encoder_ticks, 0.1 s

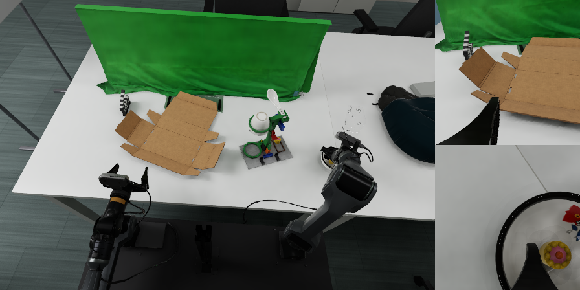R joints -31 101 -53 0 14 -1, 349 -512 59, 46 -28 -84, -52 -86 0, 46. L joints -1 2 1 0 14 5, 185 299 155, 97 0 -23, -2 -100 -8, 100. Camera -167 -20 934, 52 2 -85, 7 -100 2
1692,3199,1444,2042,2211,2042,46,2038,2069,2059,2054,2212,2101,100

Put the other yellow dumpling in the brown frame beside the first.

1686,3221,1456,2055,2181,2030,46,2038,2069,2059,2054,2212,2101,100
